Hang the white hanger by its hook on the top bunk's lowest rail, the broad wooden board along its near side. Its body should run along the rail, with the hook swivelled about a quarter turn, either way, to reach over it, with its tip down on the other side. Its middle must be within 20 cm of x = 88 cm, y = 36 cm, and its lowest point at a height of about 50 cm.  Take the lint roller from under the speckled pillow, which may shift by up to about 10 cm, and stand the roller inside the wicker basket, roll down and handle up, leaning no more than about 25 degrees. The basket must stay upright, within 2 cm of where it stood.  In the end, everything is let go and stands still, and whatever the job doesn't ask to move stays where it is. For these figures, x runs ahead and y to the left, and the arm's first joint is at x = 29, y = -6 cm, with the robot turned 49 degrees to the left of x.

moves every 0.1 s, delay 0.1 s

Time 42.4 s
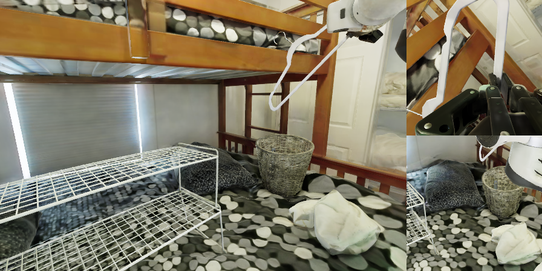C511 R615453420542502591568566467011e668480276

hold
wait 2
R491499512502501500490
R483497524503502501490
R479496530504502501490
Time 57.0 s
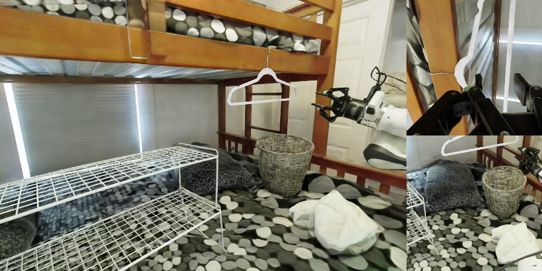C511 R612504458434473570483596521043e697541329

hold
hold
hold
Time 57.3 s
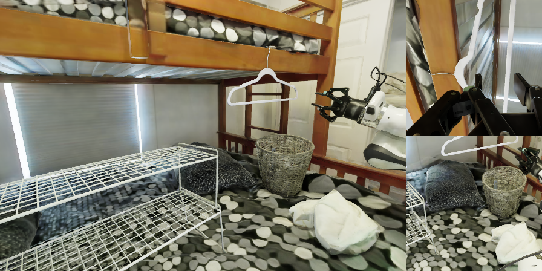C511 R612504458434473570483596521043e697541329

done
